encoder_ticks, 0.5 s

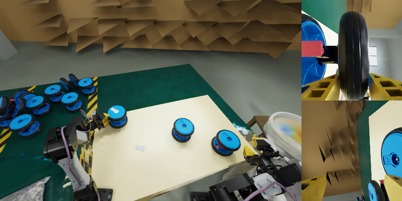R joints -73 64 33 1 -72 63, 226 -506 224, 99 3 -15, -15 2 -99, 72. L joints 23 113 43 62 71 -84, 417 315 135, 66 -75 -5, 6 -1 100, 33. Camera -71 19 842, 68 1 -73, 3 -100 2
1222,2777,2426,2062,1224,2765,72,2307,3338,2533,2759,2861,1092,33

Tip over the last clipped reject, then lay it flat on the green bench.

1222,2777,2426,2062,1224,2765,72,2272,3023,2421,2468,2680,1659,0
